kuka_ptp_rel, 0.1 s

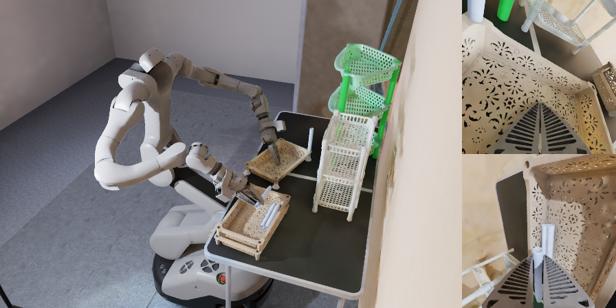R joints -90 -61 -6 -137 157 36 -51, 552 -217 135, 68 25 -69, -72 5 -69, 16. L joints 89 60 4 -99 -86 51 -9, 519 236 19, 50 -57 -65, -20 -81 56, 0. Camera 886 -1462 1253, -28 77 -56, 94 34 0

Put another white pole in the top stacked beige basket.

R: PTP_REL {A1 0.28, A2 -0.16, A3 -0.08, A4 -0.01, A5 0.45, A6 0.63, A7 -0.40}
R: GRIP(0.0)
